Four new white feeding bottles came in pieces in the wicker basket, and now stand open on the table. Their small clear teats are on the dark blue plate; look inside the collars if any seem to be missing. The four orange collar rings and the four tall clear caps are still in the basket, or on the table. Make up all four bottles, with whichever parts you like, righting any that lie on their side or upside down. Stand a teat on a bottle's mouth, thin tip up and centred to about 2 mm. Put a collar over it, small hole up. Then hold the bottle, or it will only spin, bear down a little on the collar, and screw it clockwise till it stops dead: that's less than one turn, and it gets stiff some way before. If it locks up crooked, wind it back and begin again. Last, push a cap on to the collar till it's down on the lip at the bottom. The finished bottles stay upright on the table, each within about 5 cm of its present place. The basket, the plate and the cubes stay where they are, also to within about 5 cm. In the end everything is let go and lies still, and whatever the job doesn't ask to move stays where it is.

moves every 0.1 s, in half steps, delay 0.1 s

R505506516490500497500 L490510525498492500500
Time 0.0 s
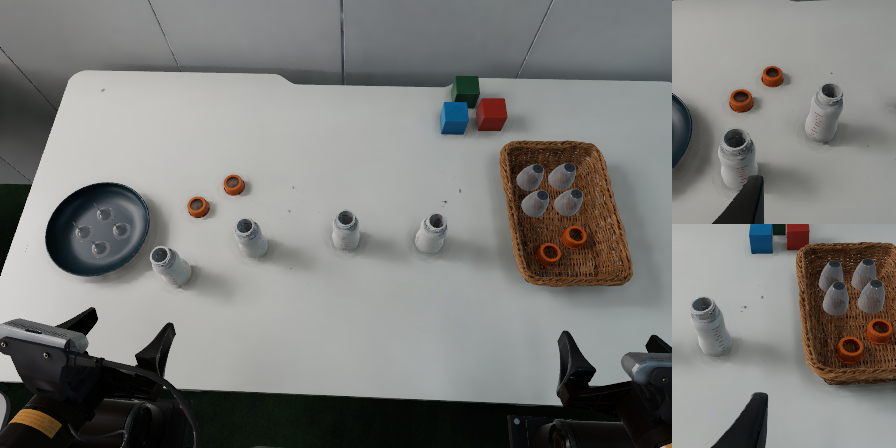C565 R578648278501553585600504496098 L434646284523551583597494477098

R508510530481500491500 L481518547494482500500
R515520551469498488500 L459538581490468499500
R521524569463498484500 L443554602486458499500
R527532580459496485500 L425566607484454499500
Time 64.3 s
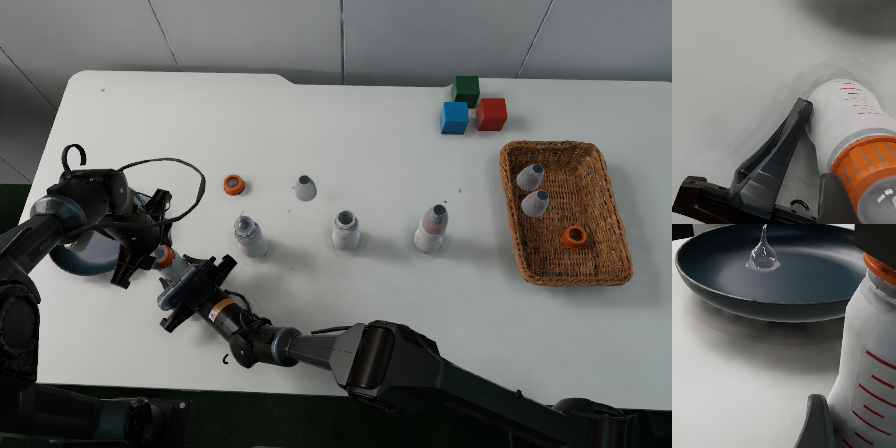C565 R420710323427528562565500576051 L421691322500600502540499592038

L502504496498648504490
L502506496498648504490
L500504496498646504490
L500504494498646506490
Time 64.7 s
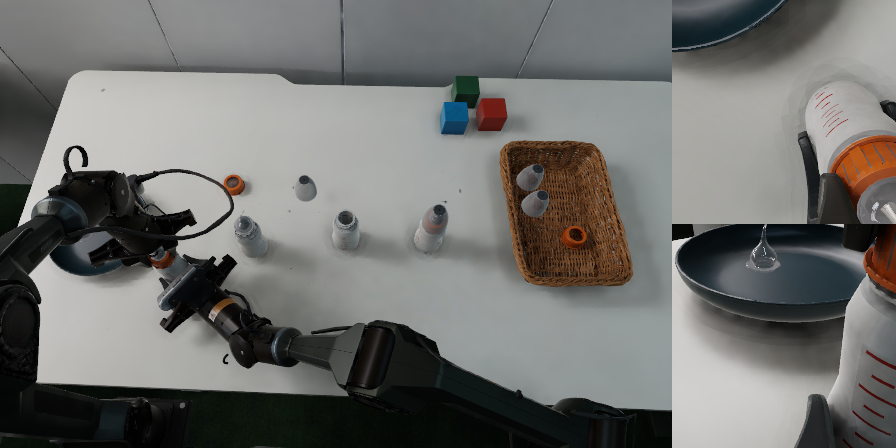C565 R420710323427528562565500576051 L421692323499600502594500534038

L500504494498648506490
L500504494498648506490
L500502494498650506490
L500500494498650506490
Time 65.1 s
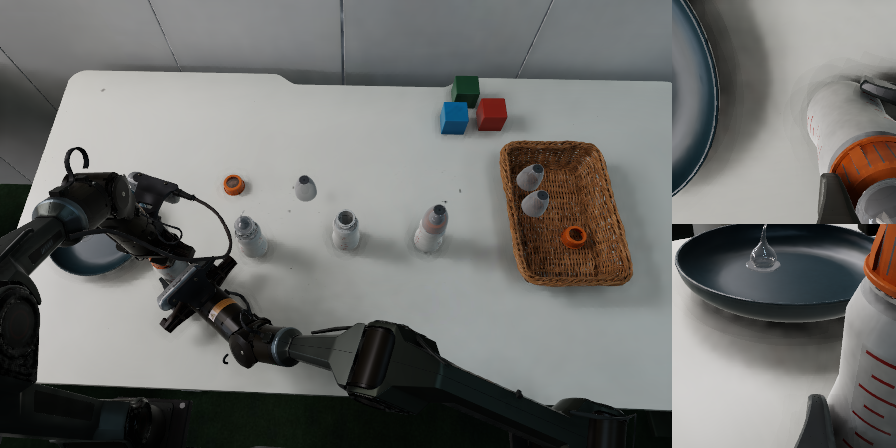C565 R420710323427528562565500576051 L421692323499600502591501457038

L500500500500500500490
L500500500500500500490
R500502498504498496490 L498500498500488500490
R500500498504498496490 L498500498498492500490
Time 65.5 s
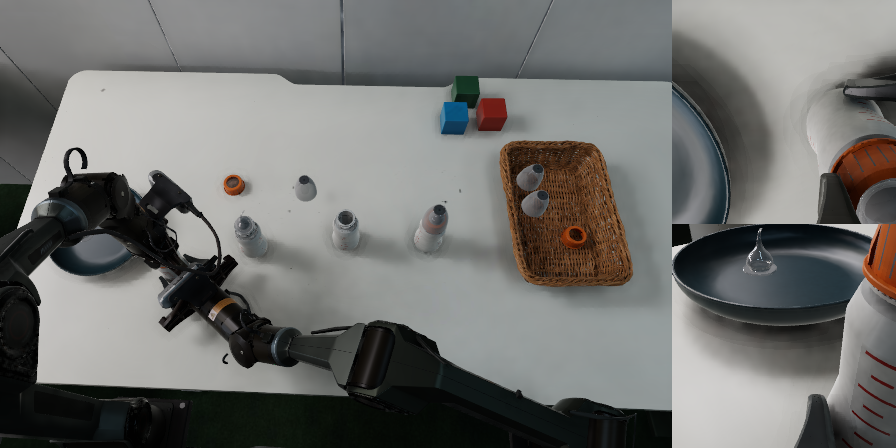C565 R420710323427528563566503575051 L422692323501600504577502436038

L498500496498534502490
L500500496500576504490
L500500498500572504490
L500500498500562506490
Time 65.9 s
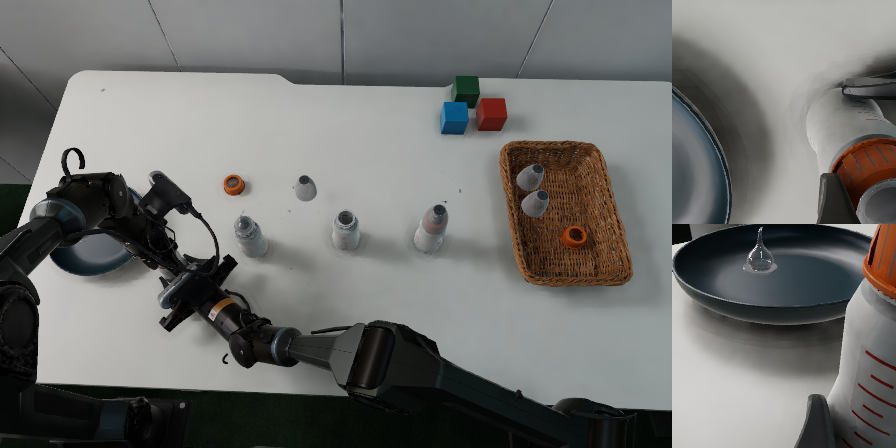C565 R420710323427528563566503575051 L422692323502600504571501430038

L498500496498550506490
L498500496498540506490
L498500496498536506490
L498500496498534506490
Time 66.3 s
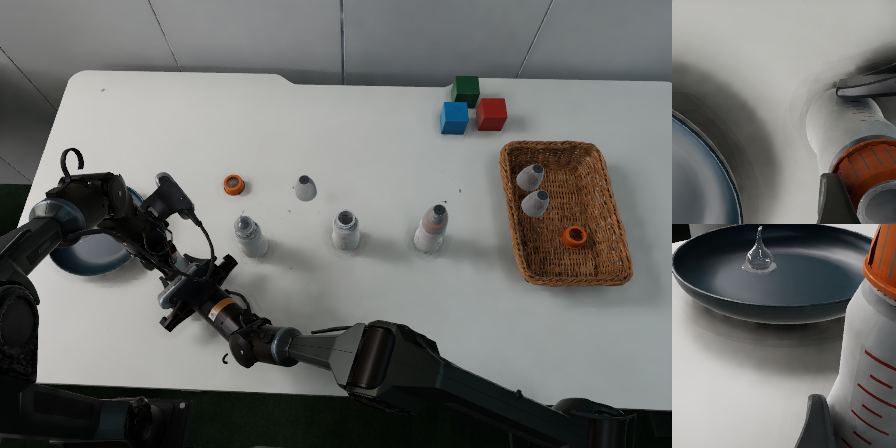C565 R420710323427528563566501575051 L422692323502600504565501424038

L498500498500530504490
L498500498500526504490
L498500500500522504490
L498500498500518502490
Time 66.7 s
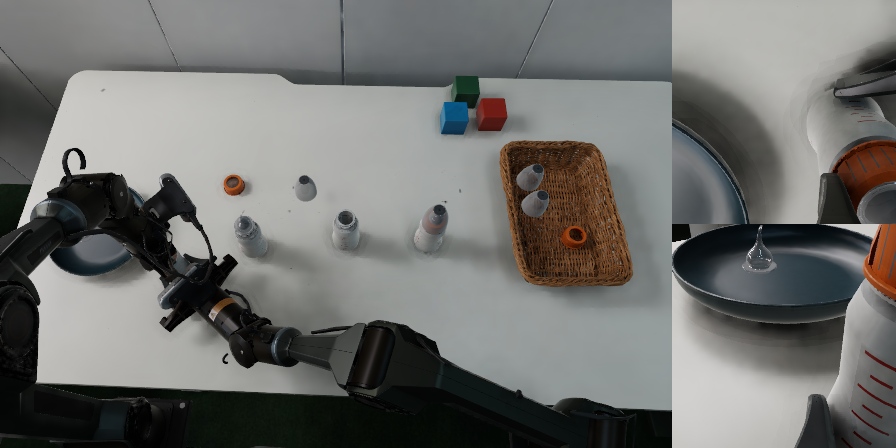C565 R420710323427528563566501575051 L422692323501600504560502420038

L498498498500514502490
L498500498500512502490
L498500498500508502490
hold
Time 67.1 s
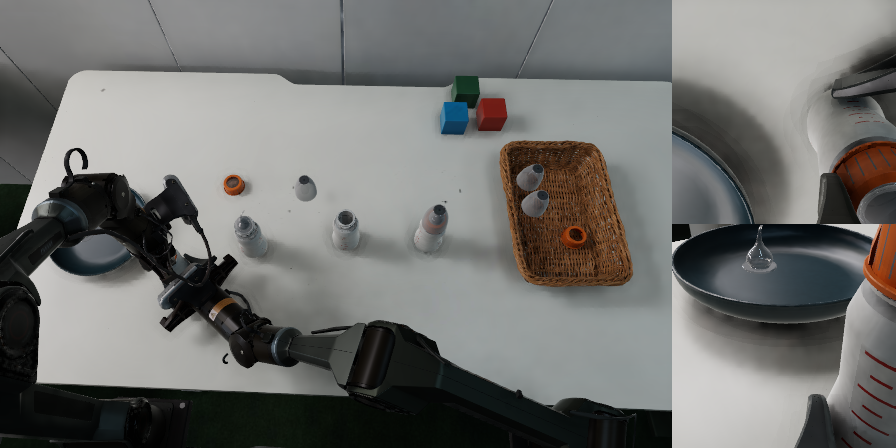C565 R420710323427528563566501575051 L422692323501600504556503417038

hold
hold
hold
L496500498500500500514
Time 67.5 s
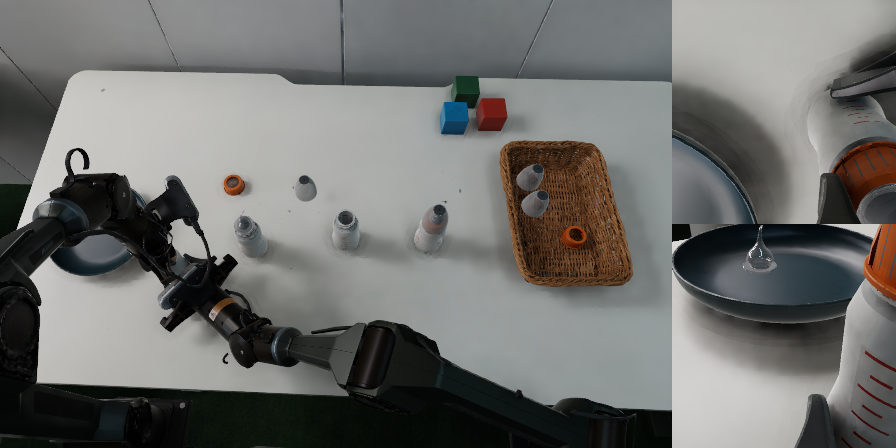C565 R420710323427528563566501576051 L422692323500600504554503416038

L498500498500498500512
L498498500500490498507
L506496506502474494500
L509494507503474492500
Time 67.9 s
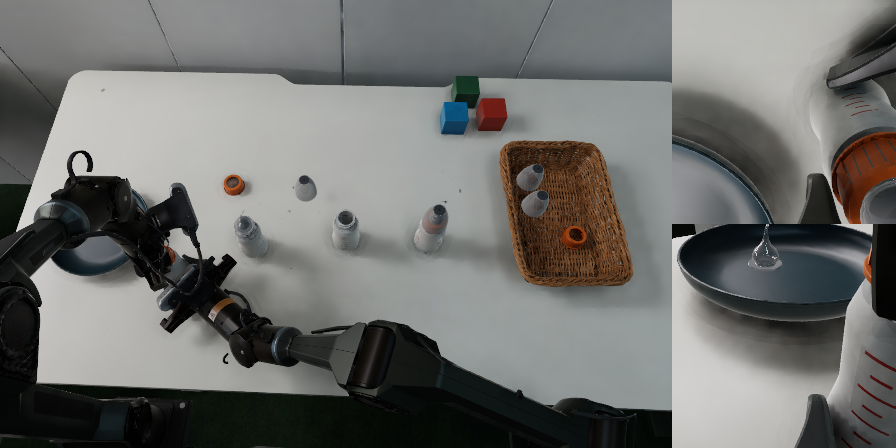C565 R419710322427528562564499577051 L420693322497600502543503410049

L509494507504476494500
R500500502498502502523 L505496508502482496500
R500500502498502502523 L500496506502488498500
R500500502498502502517 L500496506502492498500
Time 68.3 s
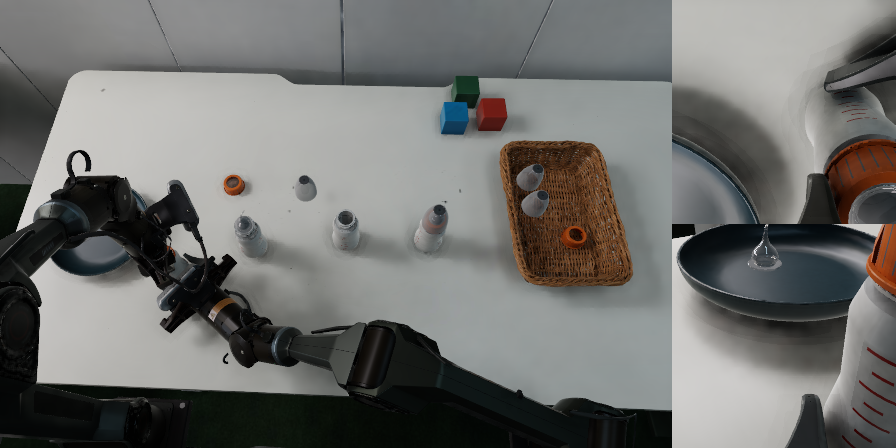C565 R420710322427528562564499576064 L421693322499600503550503414049

L500498504
hold
hold
hold
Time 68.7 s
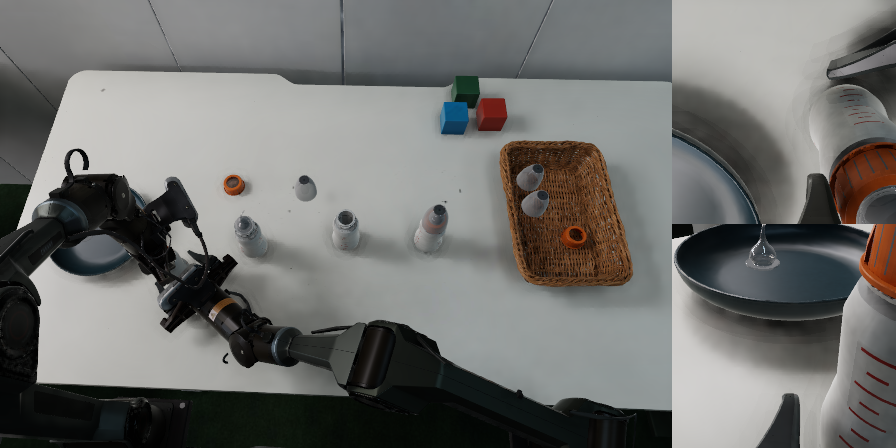C565 R420710323427529562565500576073 L421692323500600503553503415049

L498474500500498500505
L498448500500494500505
R513488485 L509442521498470498500
R526478472 L521448545494448498500
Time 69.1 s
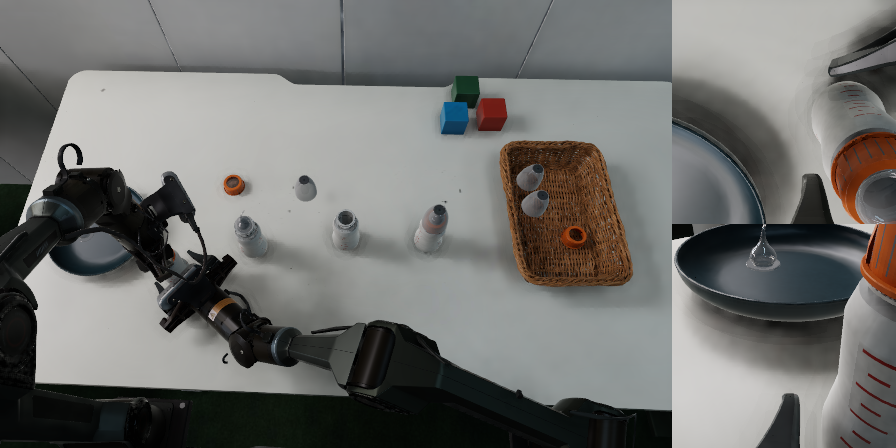C565 R420710322427529562565501576073 L421688324500600504555503417053

R553468458 L535480572492430499500
R569454451502500500500 L546512585488420499500
R600454463501502492500 L555538597490418499500
R621460476499502486500 L559548602492416501500
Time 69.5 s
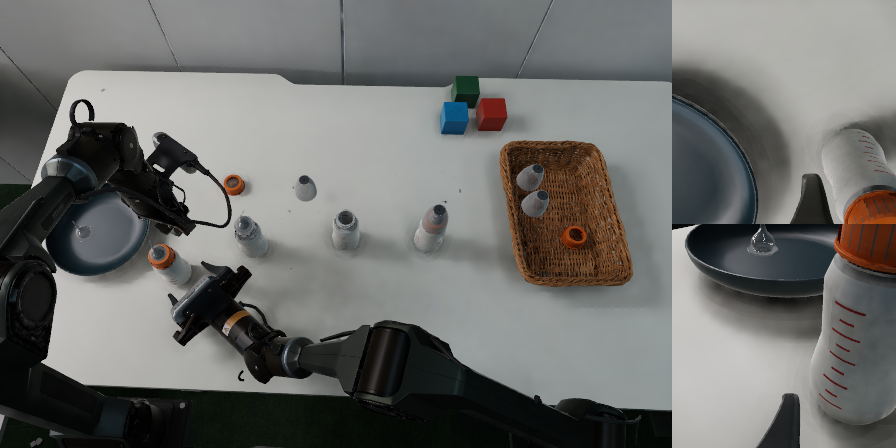C565 R429707315428532562566500575073 L426685337500600501583500444053

R642468493499506484500 L561554610496422500516
R655474504499510484500 L562556612498428502516
R641480539504518498500 L555556605500442500508
R625484572509524511500 L550554595502452500500
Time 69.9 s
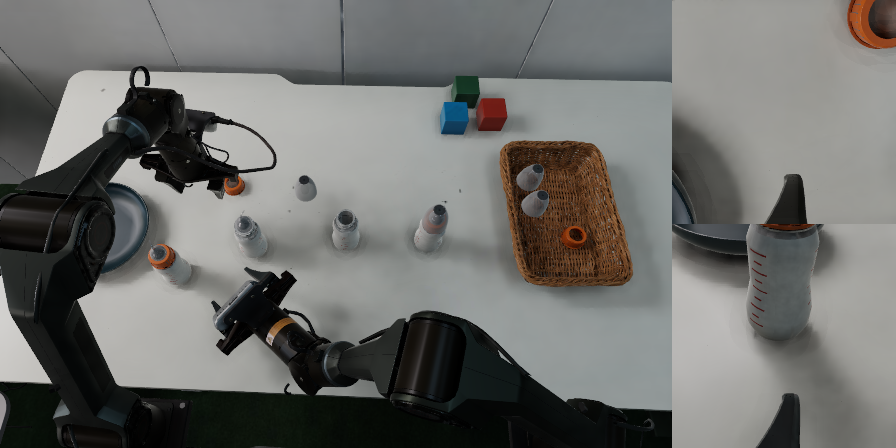C565 R452703312434540563568496573073 L436694357500600499599500485068

R578486581511524521500 L537542572502468500500
R541486573514518525500 L528532552502478500500
R515490545511510517500 L518518525500490502500
R503494520507502510500 L511508507
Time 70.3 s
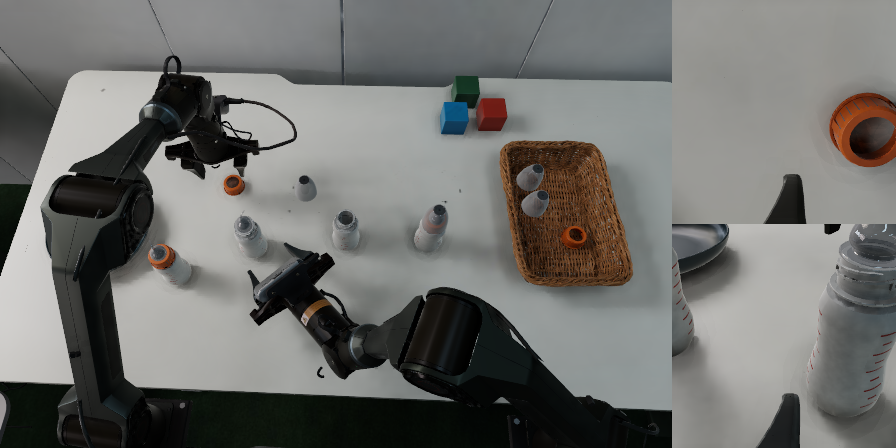C565 R465701324440531574578499563073 L441702370501600501600499505068

R500494506 L506502498
R500494504 L504500498
R500496504
R502496506
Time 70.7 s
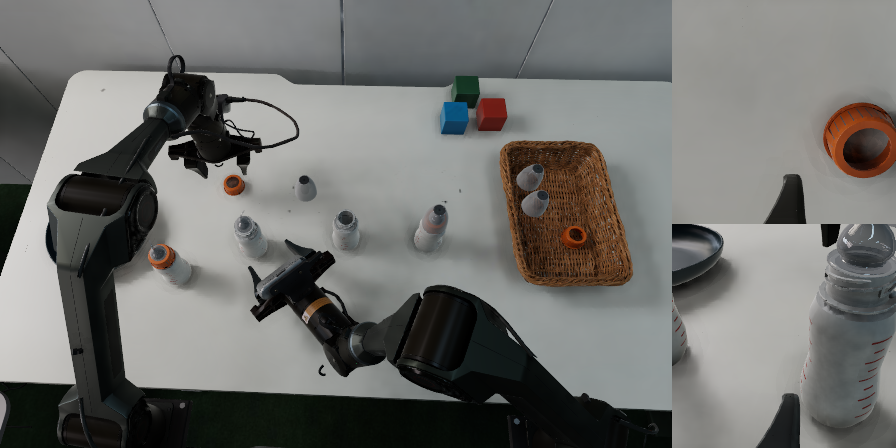C565 R465701325440529574578501563073 L442702370501600501600499507068

R502498504 L504502498
hold
hold
hold
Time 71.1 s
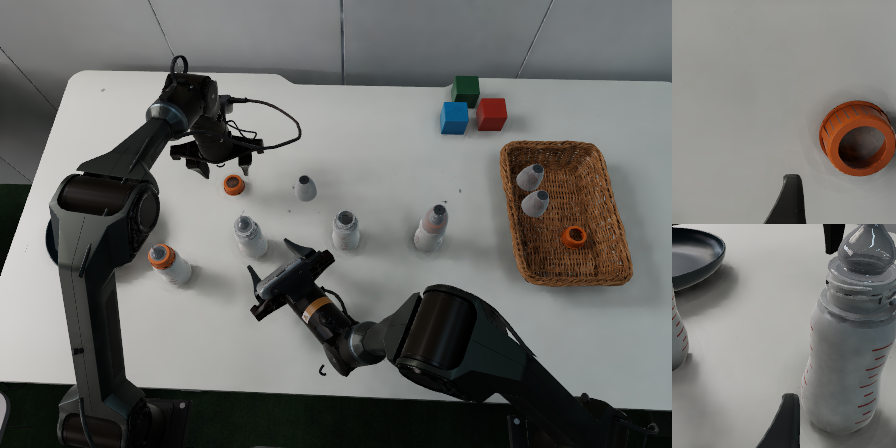C565 R465701326439528574577500563073 L442702370500600501600500506068

hold
hold
R485520513 L500518500500500500487
R470536524 L500536502500500500487
R458544537 L500552502502500500493
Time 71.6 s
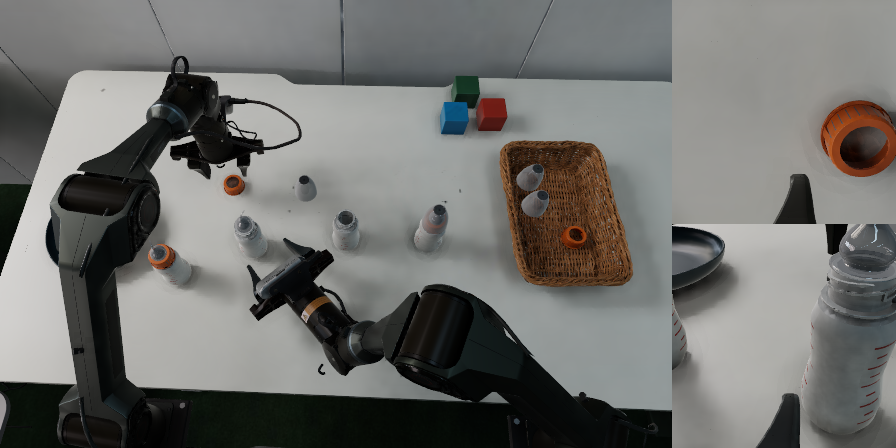C565 R464702327439527575578500563073 L442703370500600500600500506060

R455544541 L502560502
R458534539 L502554500
R462524535 L502546500
R475514522 L500528500
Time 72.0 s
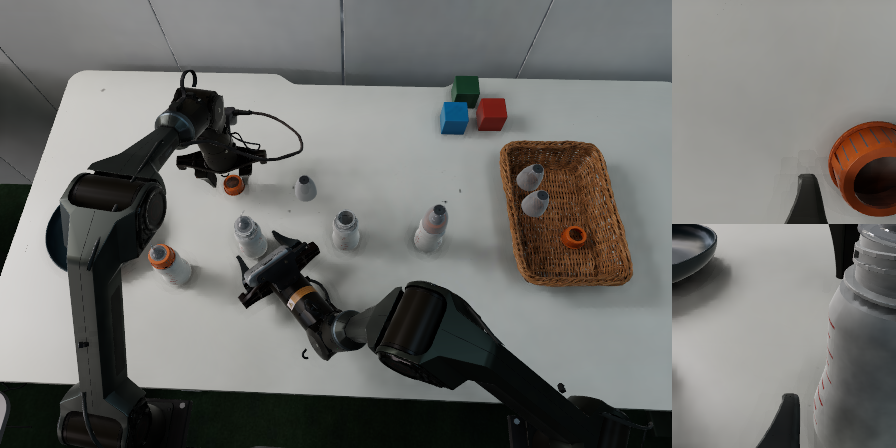C565 R457708334439526575578502562073 L442712370500600500600500506056

R487508509 L500516500
R494506500500498496485 L500508500
R496506496500498496485 L500504500
R496504496500498496492 L500506500
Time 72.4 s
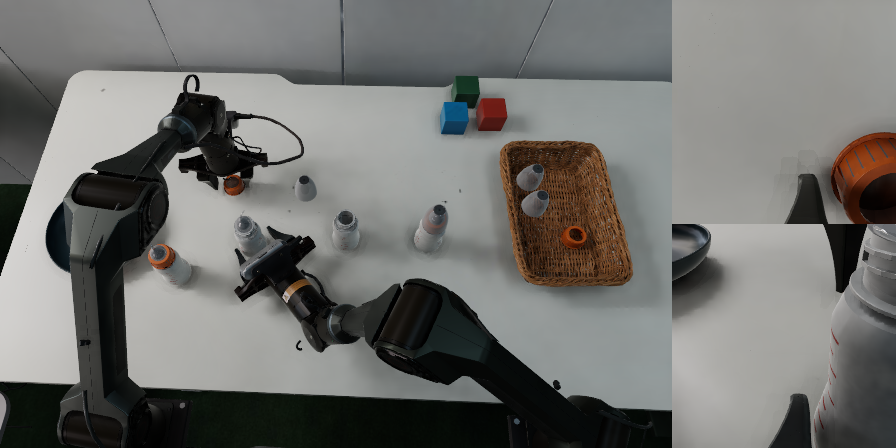C565 R456709336440526575578501562063 L442714370500600501600500506056

R496502496 L500504500
R496502498
hold
R498500498500500500486
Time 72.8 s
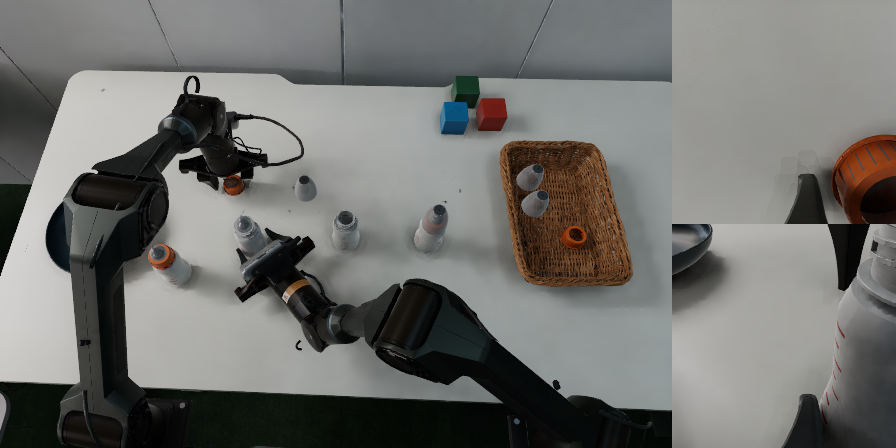C565 R455710336440527575578500563059 L442714370500600501600500506056

R500500498500500500486
R500500498500500500493
R500500498500500500493
R500500498500500500493
R500500498500500500479
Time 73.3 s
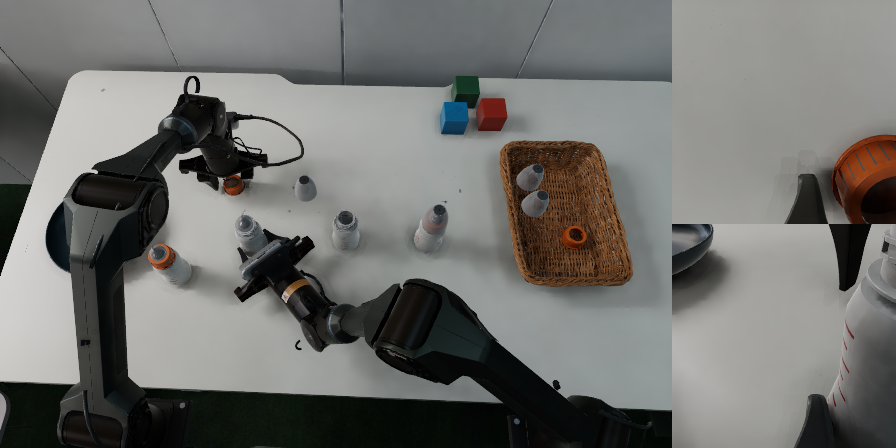C565 R455710336440528575578500563052 L442714370500600501600500506056

hold
hold
hold
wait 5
L500500500500500500476
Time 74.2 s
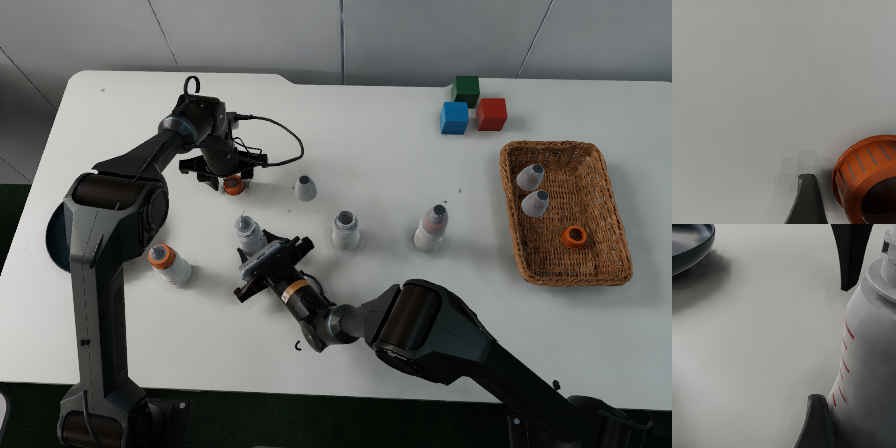C565 R455710336439527575578500563051 L442714370500600501600500506056

L500500500500500500476
L500500500500500500488
L500500500500500500494
L500500500500500500494
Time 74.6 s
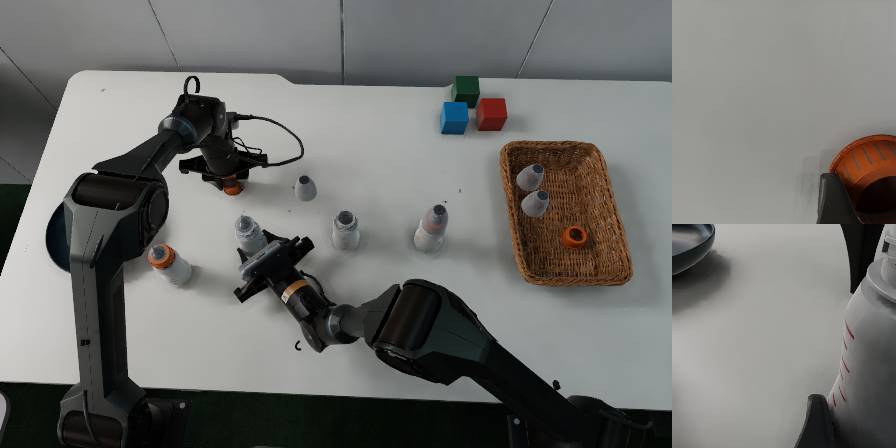C565 R455710336439528575578500563051 L442714370500600501600500506038

L500500500500500500495
L500500500500500500505
hold
L500474498
L498446498
L513410487504476498500
L529380478508454495500
L544370463509432491500
L551376449509420489500
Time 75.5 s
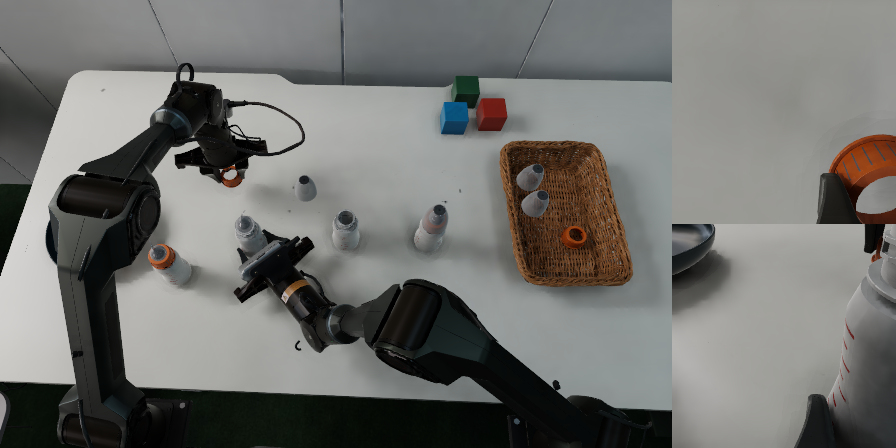C565 R455710336439528575578500563051 L445701368501600504598499521038

L548388437507414487500
L546396431507412485500
L539408425503412484500
L535420422501412484500
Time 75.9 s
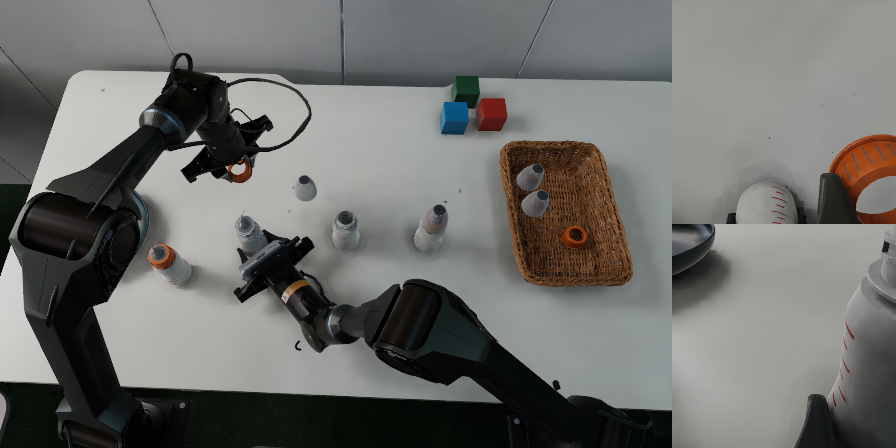C565 R455710336439528575578500563051 L453683359503599511577490563038

L528442416497412486500
L526458412493412486500
L520484414487420491500
L515504421484426495500
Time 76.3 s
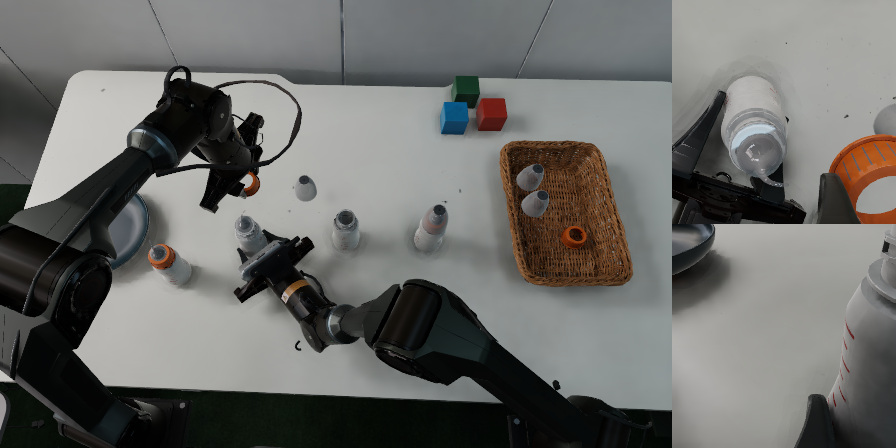C565 R455710336439527575578500563051 L459674346505599512538487592038

L508516437484444499500
L503520450484456503500
L500512470490476503500
L499502482494488502500
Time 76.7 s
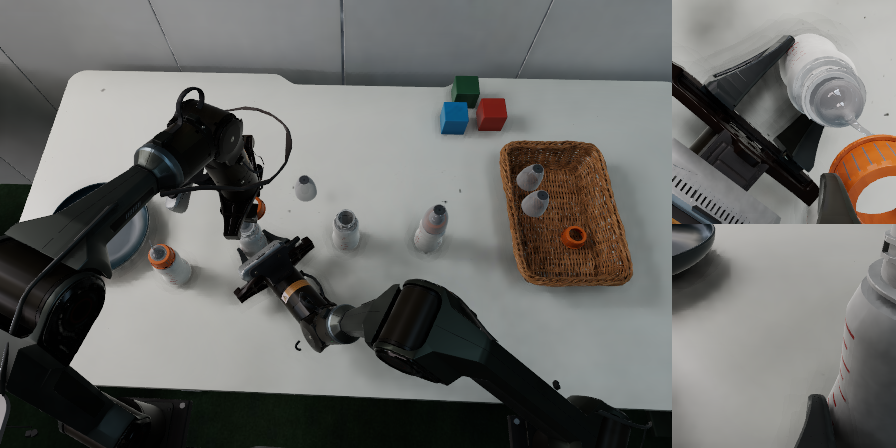C565 R455710336439527575578500563051 L461677337503600506507494600038

L497498490
L495496492
L495496492
L495496492
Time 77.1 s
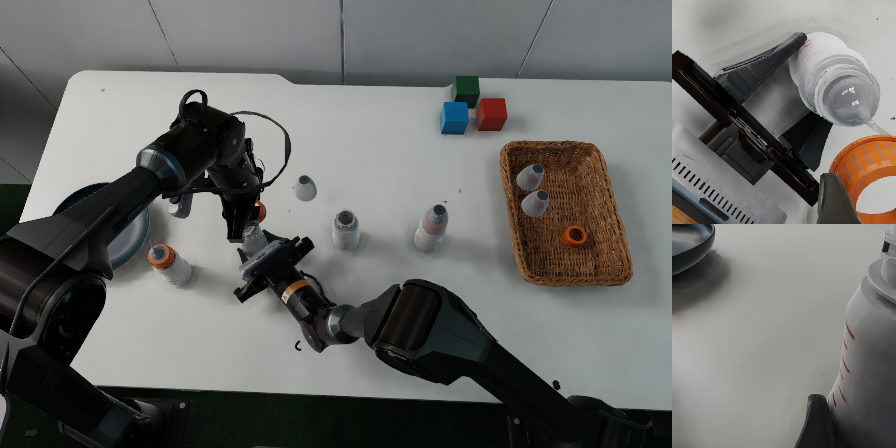C565 R455710336439527575578500563051 L461677336503600505504495600038

L496496494
L498496498
hold
hold
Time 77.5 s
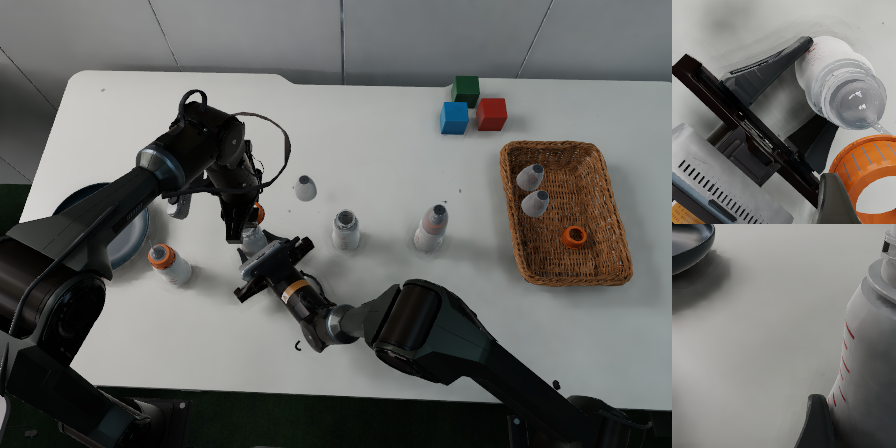C565 R455710336439527575578500563051 L461677335502600504504496600038

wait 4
L480504503498494500500
L462508507494488502500
L464526506494490502500
L472544504496492502500
L486552501
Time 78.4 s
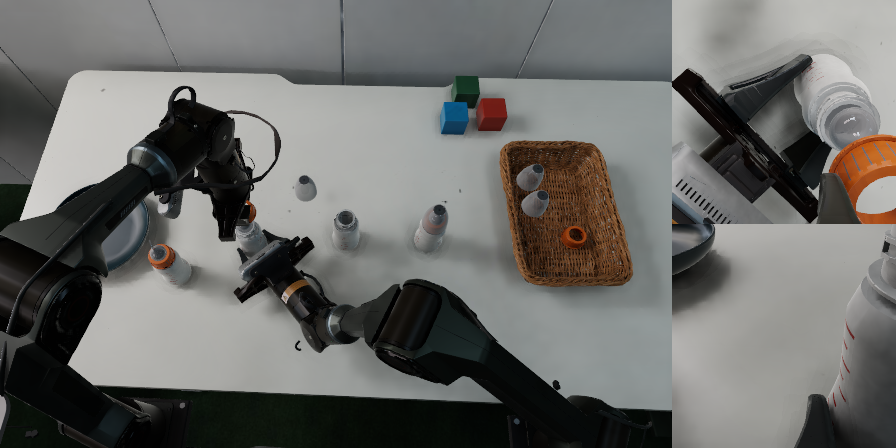C565 R455710336439527575578500563051 L457678336501600502499498600038

L494554504
L498538506
L498524506
L498514504
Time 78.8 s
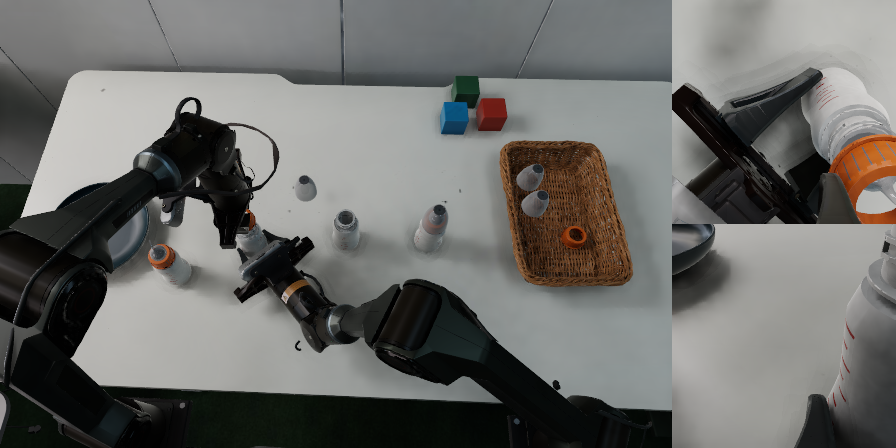C565 R455710336439527575578500563051 L456684335501600502499498600038

L496512502
L496512502
L498512502
L498510502
L498508502
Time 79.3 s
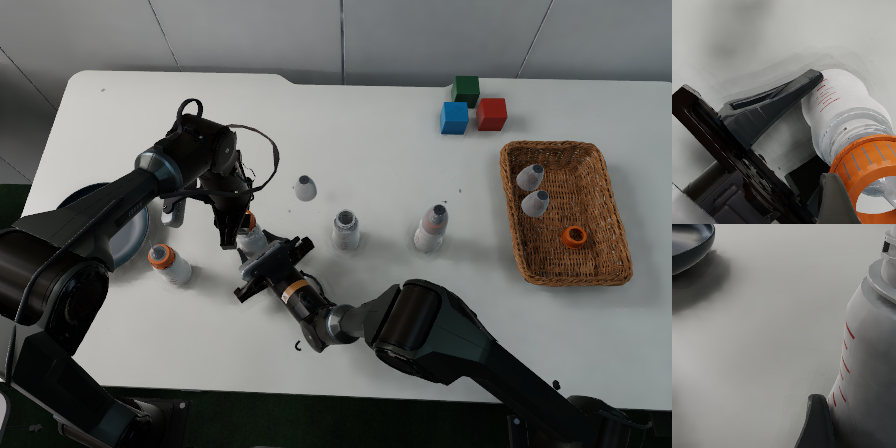C565 R455710336439527575578500563051 L456685335500600501499499600038

L498504502
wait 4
L502506498
L504514498
L504520498
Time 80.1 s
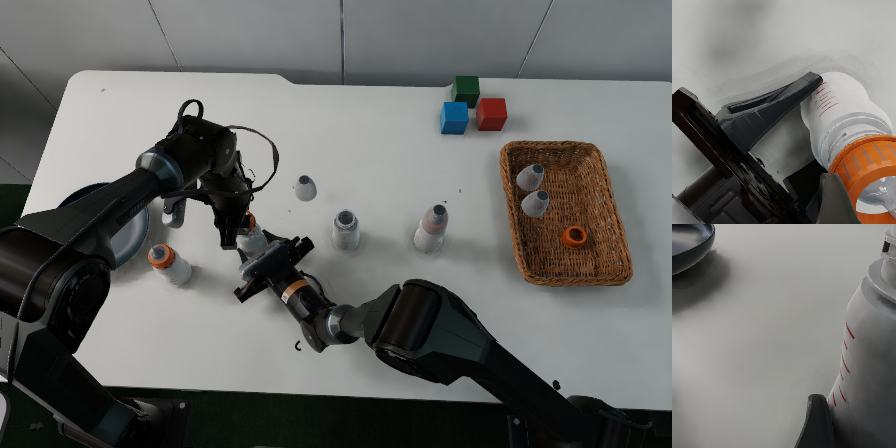C565 R455710336439527575578500563051 L456686336500600501498499600038

L504522498
L502524498
L502526496
L502518496
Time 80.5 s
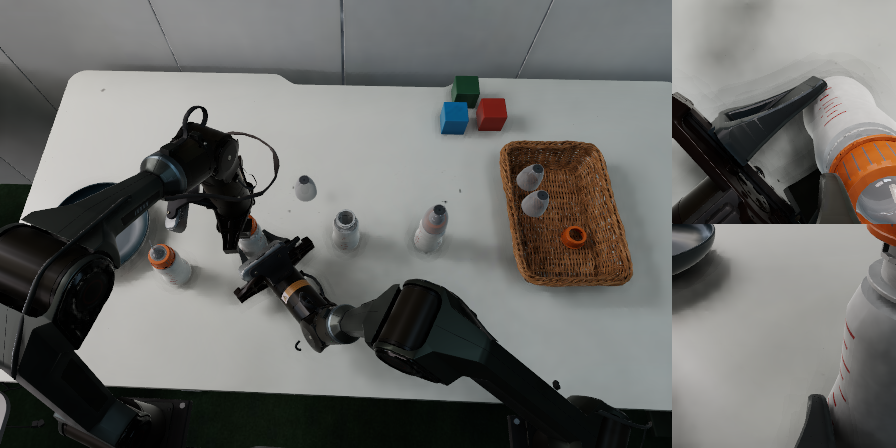C565 R455710336439527575578500563051 L456689335500600501498499600038

L500514496
L500510496
L500510496
L500512496
L500510496
L500510496
L500510496
L500512496498548502490
L500510496498594504490
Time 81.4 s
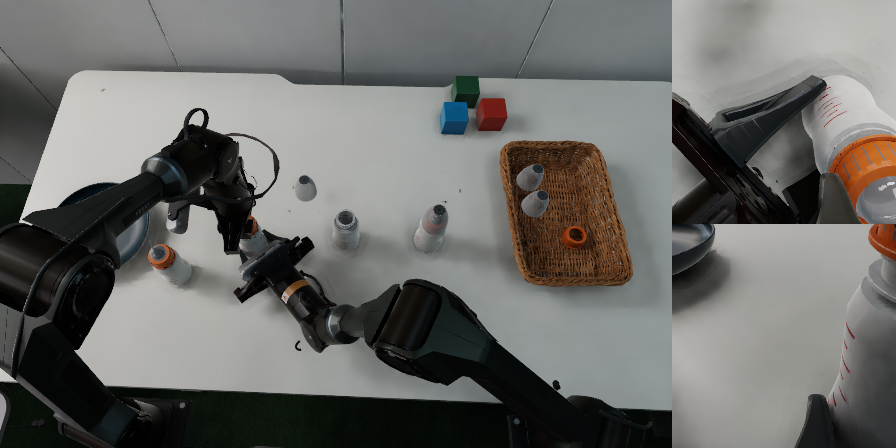C565 R455710336439527575578500563051 L456690335501600502499498600038

L500510496500632506490
L500500500500500500490
L500500500500500500490
L500500500500482500490
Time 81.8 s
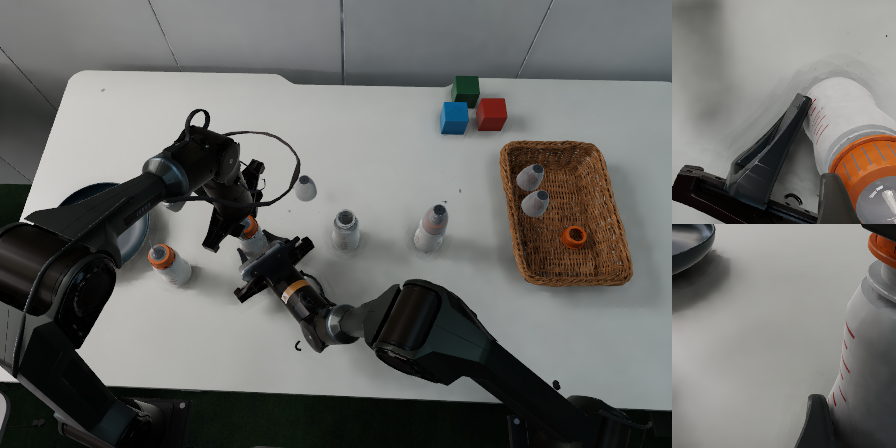C565 R455710336439527575578500563051 L456690336501600502539498592038

hold
L500500500500540502490
L500502500500582502490
L500502500500574502490
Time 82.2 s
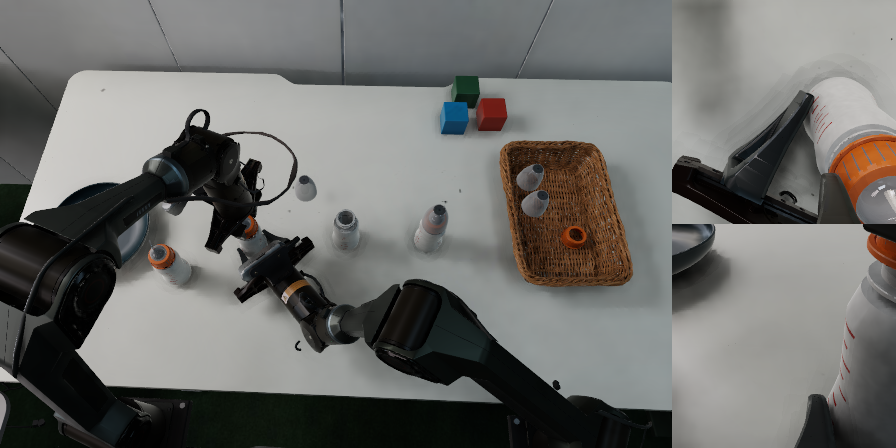C565 R455710336439527575578500563051 L456690335501600502543498590038

L500500500500544502490
L502500498500514500490
hold
hold
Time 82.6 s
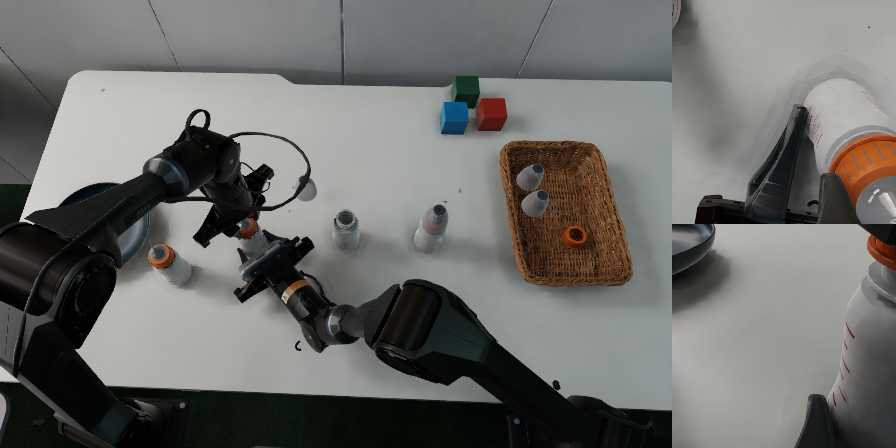C565 R455710336439527575578500563051 L456690336501600502563498578038

L500500498500546502490
L500502498500588504490
L500504498502618504490
L500504500502628504490
L500502500502632506490
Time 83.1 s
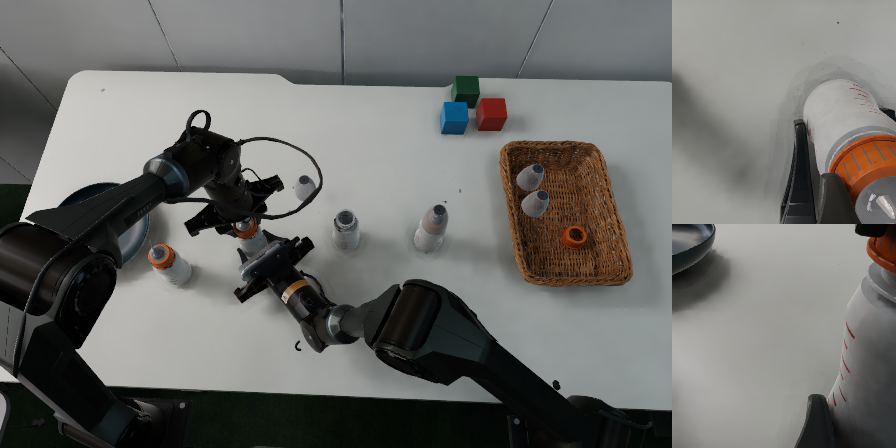C565 R455710336439527575578500563051 L456690336501600502591499542038

L500502498502632506490
L500502498502632506490
L500502500502632504490
L498502500502632504490
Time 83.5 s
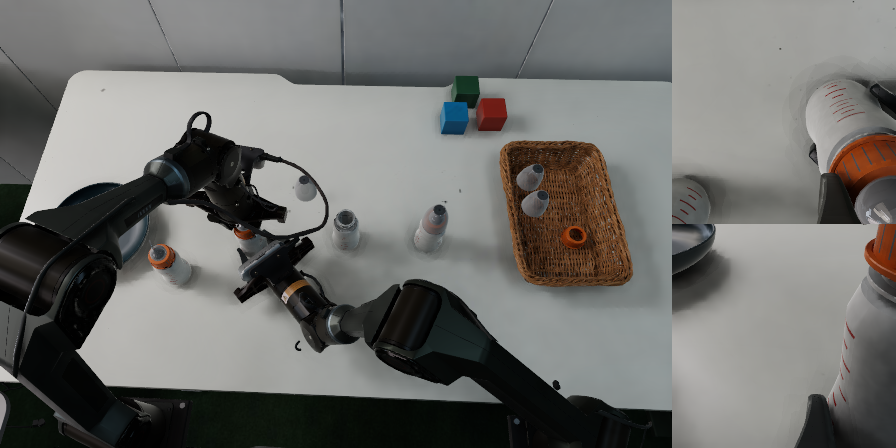C565 R455710336439527575578500563051 L456691336501600502595500469038

L498502498502632506490
L500502498502632506490
L500502498502632504490
L498500498502632504490
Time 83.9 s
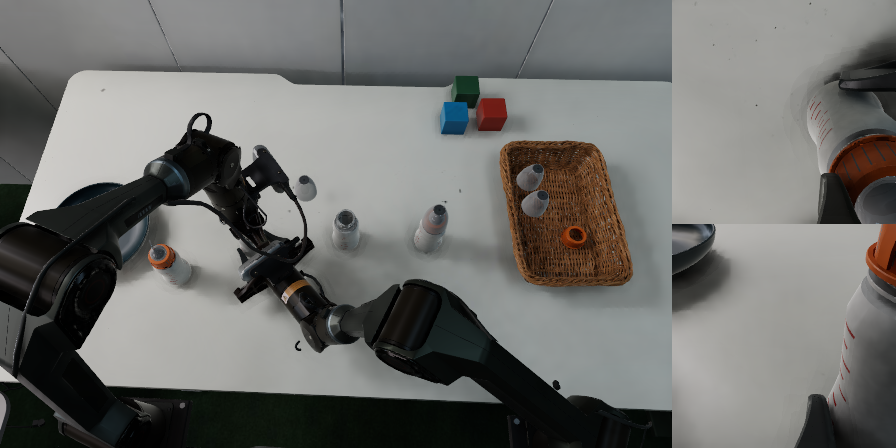C565 R455710336439527575578500563051 L456691336501600502549502413038

L498500498502632504490
L498500498502630506490
L498500498502632506490
L498500500502632506490
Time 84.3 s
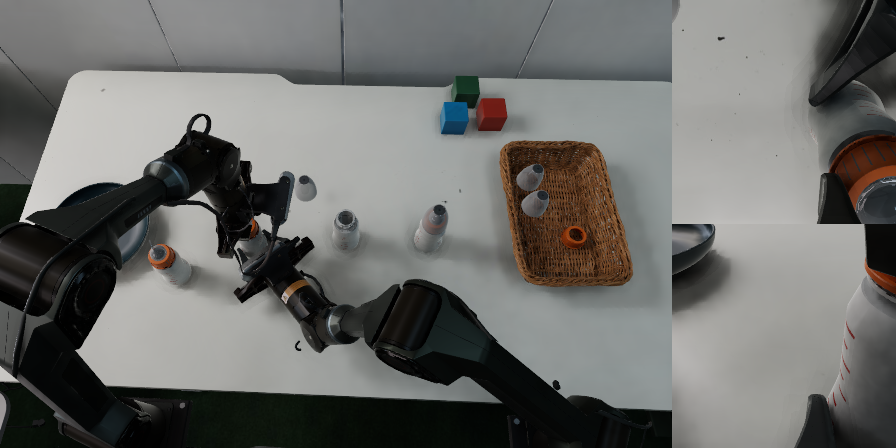C565 R455710336439527575578500563051 L456692335501600502478502403038

L498504500502634504490
L500500500500500500490
L500500500500500500490
L500500500500490500490
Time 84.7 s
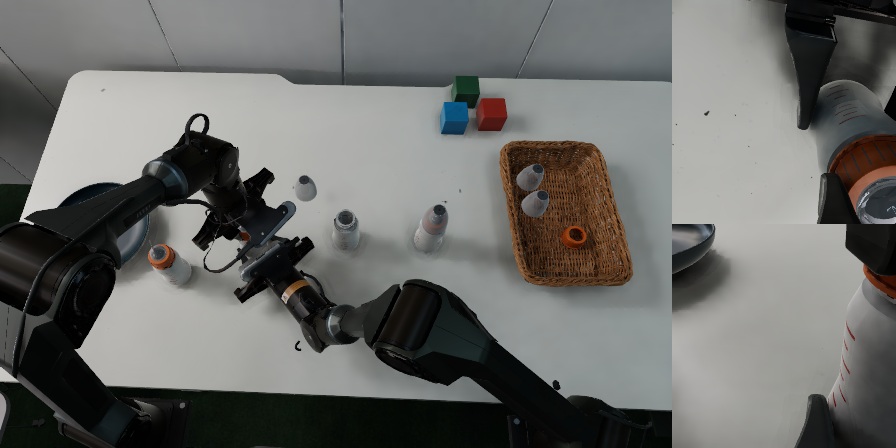C565 R455710336440527575578499563051 L456692335501600502436502423038

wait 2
L500500500500522502490
L500500500502548502490
L498500500502546502490
L498500502502536502490
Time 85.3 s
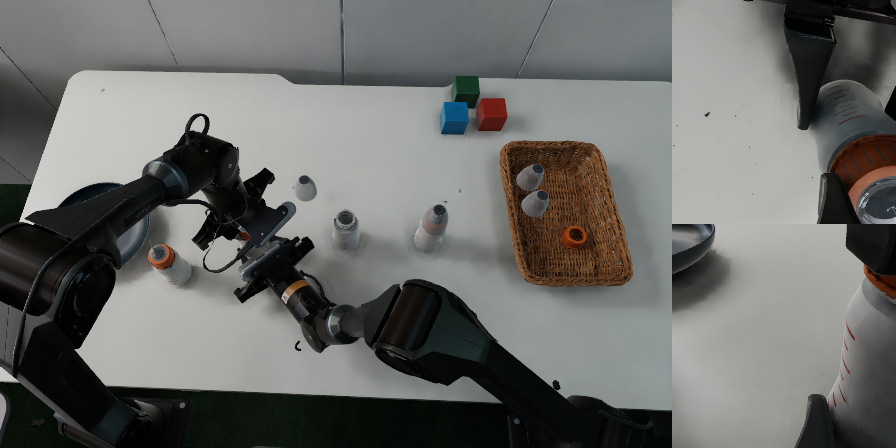C565 R455710336440527575578499563051 L456692335502600502434502425038

L498500500502534502490
L498500500502532504490
L498500500502532504490
L498500500502530504514
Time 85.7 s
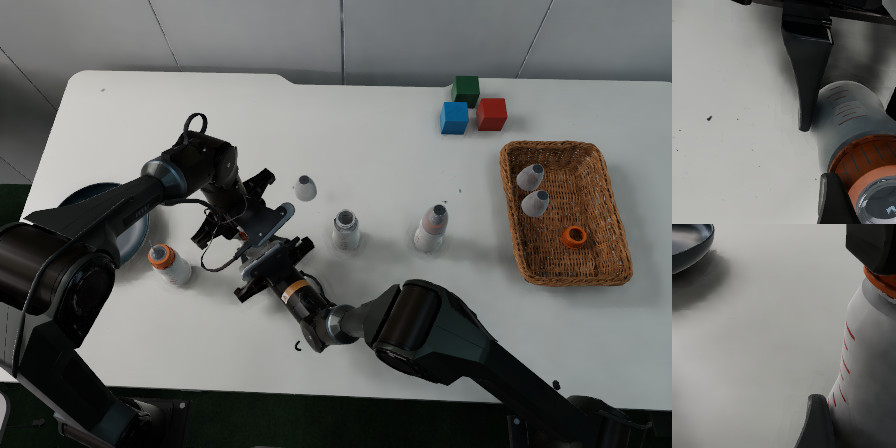C565 R455710336440527575578500563051 L457692335503600502432503427038

L498500500502528504513
L498500498500516502507
L504498498
L508496497498490496500
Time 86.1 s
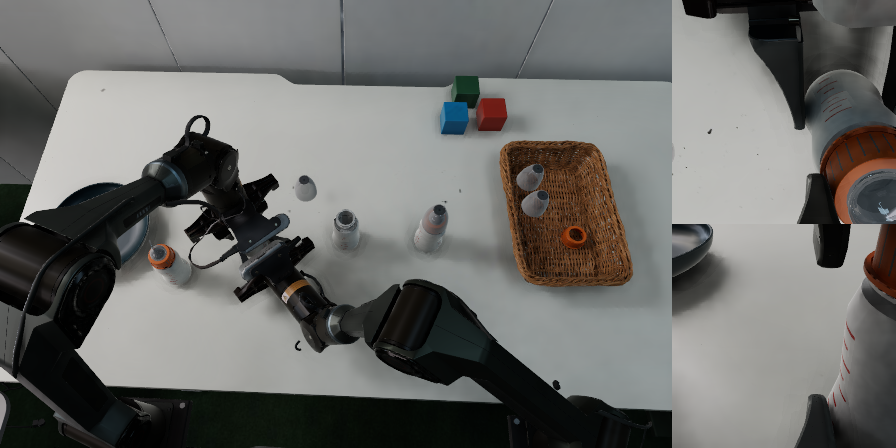C565 R455710336440527575578501562051 L455692336500600504419502441049

L506496498498490496500
R498500500500500498523 L506498500498490498500
R500500500500500498523 L504498500498492498500
R500500500500500498517
